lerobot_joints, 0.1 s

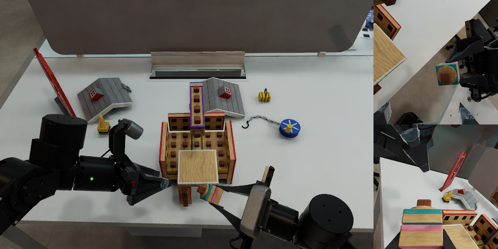R joints 33 65 19 47 -33 -24, 232 -39 205, 40 92 -1, 85 -36 39, 31. L joints -21 70 59 -33 47 -7, 249 73 247, 19 -87 -46, -65 -46 60, 60. Camera -1 -1 701, 64 4 -77, 2 -100 -3
{"right_j1.pos": 32.8, "right_j2.pos": 65.5, "right_j3.pos": 18.6, "right_j4.pos": 46.5, "right_j5.pos": -33.5, "right_j6.pos": -23.8, "right_grip.pos": 35, "left_j1.pos": -21.1, "left_j2.pos": 69.6, "left_j3.pos": 59.3, "left_j4.pos": -32.8, "left_j5.pos": 47.5, "left_j6.pos": -7.4, "left_grip.pos": 68}

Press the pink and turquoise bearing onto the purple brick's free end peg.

{"right_j1.pos": 32.6, "right_j2.pos": 69.6, "right_j3.pos": 19.7, "right_j4.pos": 53.5, "right_j5.pos": -37.5, "right_j6.pos": -26.6, "right_grip.pos": 0, "left_j1.pos": -24.7, "left_j2.pos": 71.5, "left_j3.pos": 61.5, "left_j4.pos": -34.0, "left_j5.pos": 46.0, "left_j6.pos": -9.4, "left_grip.pos": 69}
